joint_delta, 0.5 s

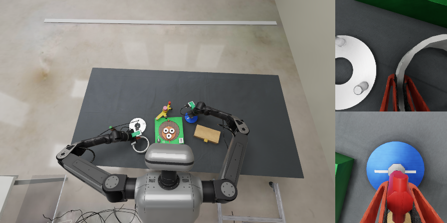R joints 26 149 -85 -22 -77 44, 505 -178 76, 18 6 -98, 41 -91 2, 22. L joints -10 114 -47 32 47 -3, 319 240 63, 19 -46 -86, -93 -38 -1, 8. Camera 78 5 1225, 37 1 -93, 3 -100 0

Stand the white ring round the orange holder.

R500500500500500500479 L485490513489507492492
